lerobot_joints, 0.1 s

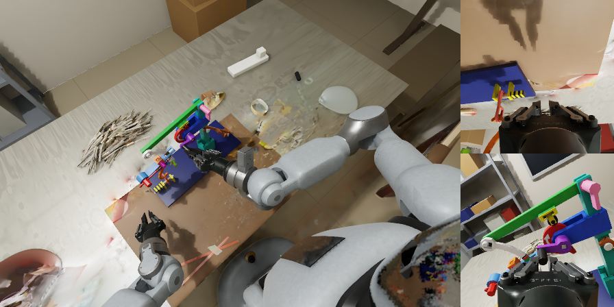R joints -17 57 -58 120 80 17 63, 504 50 264, 88 35 -32, 18 -87 -46, 16. L joints 7 -16 84 -123 95 13 50, 447 273 111, 77 -3 -64, 4 100 0, 15. Camera 138 129 960, 36 -24 -90, -55 -83 0
{"right_j1.pos": -17.1, "right_j2.pos": 57.0, "right_j3.pos": -58.1, "right_j4.pos": 119.9, "right_j5.pos": 80.2, "right_j6.pos": 17.4, "right_j7.pos": 62.9, "right_grip.pos": 16, "left_j1.pos": 7.0, "left_j2.pos": -16.2, "left_j3.pos": 83.7, "left_j4.pos": -123.3, "left_j5.pos": 95.2, "left_j6.pos": 13.2, "left_j7.pos": 50.4, "left_grip.pos": 15}

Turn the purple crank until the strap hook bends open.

{"right_j1.pos": -16.6, "right_j2.pos": 56.5, "right_j3.pos": -57.5, "right_j4.pos": 120.7, "right_j5.pos": 80.5, "right_j6.pos": 17.4, "right_j7.pos": 63.1, "right_grip.pos": 0, "left_j1.pos": 7.0, "left_j2.pos": -16.2, "left_j3.pos": 83.7, "left_j4.pos": -123.3, "left_j5.pos": 95.2, "left_j6.pos": 13.2, "left_j7.pos": 50.4, "left_grip.pos": 14}
